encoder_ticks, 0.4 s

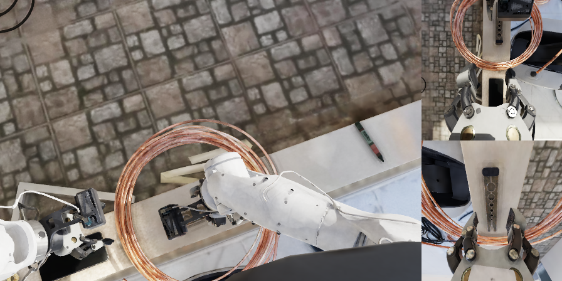R joints -47 -87 15 -51 -79 -43 44, 326 35 55, -5 21 -98, 97 23 0, 66. L joints 63 -28 -28 -85 70 -37 7, 307 252 168, 15 -65 -74, -97 -23 0, 60. Camera 190 45 1203, 25 -4 -97, -14 -99 0
1508,1058,2220,1466,1151,1561,2551,66,2770,1724,1730,1083,2839,1631,2123,60

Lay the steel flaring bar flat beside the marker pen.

1511,1029,2187,1577,1094,1573,2410,65,2770,1724,1730,1083,2839,1631,2123,60
